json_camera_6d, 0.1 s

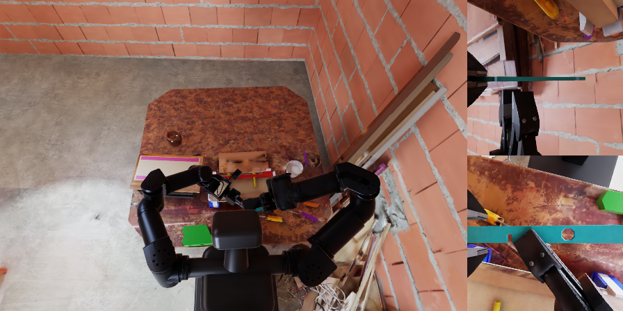R 142 239 1160, -10 40 91, -28 -89 36, 32. L 77 252 1179, 83 54 -15, 11 -40 -91, 6. Camera 1328, -1 -50 -87
{"right": {"position": [0.142, 0.239, 1.160], "rotation": [-0.956, 0.214, -0.202, -0.276, -0.890, 0.363], "gripper": 0.032}, "left": {"position": [0.077, 0.252, 1.179], "rotation": [0.553, -0.736, 0.390, 0.105, -0.403, -0.909], "gripper": 0.006}}

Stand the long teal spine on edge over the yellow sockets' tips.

{"right": {"position": [0.143, 0.237, 1.154], "rotation": [-0.956, 0.215, -0.201, -0.277, -0.890, 0.362], "gripper": 0.034}, "left": {"position": [0.077, 0.252, 1.179], "rotation": [0.554, -0.735, 0.391, 0.105, -0.404, -0.909], "gripper": 0.000}}
